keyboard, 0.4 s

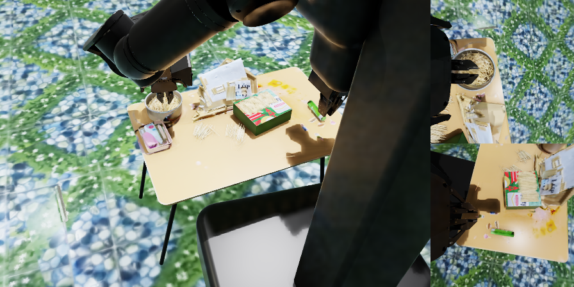R 310 744 864, -17 98 1, 86 15 48, 14. L -154 776 959, -6 95 30, 98 0 18, 12. Camera 835, 0 71 70, 100 0 0

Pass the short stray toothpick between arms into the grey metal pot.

R> a28 f8 s29 i2 q24 l3 x1 L> d28 r44 s35 i3 e2 l11 z5
